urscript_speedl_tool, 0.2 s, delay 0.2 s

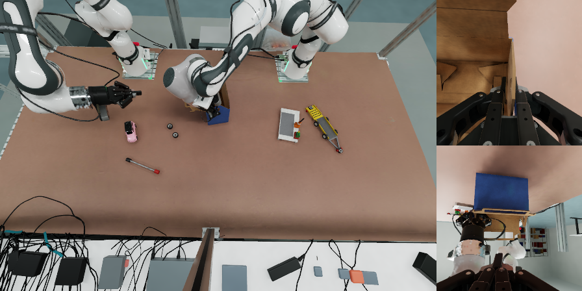R -344 628 452, 87 35 35, -37 -2 93, 0. L 1 798 453, 51 86 8, 21 -3 -98, 12. Camera 932, 1 95 32, 100 -1 0

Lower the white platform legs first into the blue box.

speedl(in_tool([0.000, 0.000, 0.000, 0.00, 0.00, 0.00]), a=5) # right
rq_move(255) # right
speedl(in_tool([0.001, -0.002, -0.003, 0.00, 0.00, 0.00]), a=5) # left
rq_move(221) # left
